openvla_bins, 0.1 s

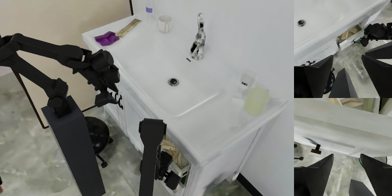R 83 336 1211, 37 27 89, 75 47 -46, 55. L -129 -8 1084, 53 56 64, 2 74 -67, 61. Camera 890, 0 -67 -74

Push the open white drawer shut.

132 128 130 132 132 128 165 128 128 128 128 128 128 180
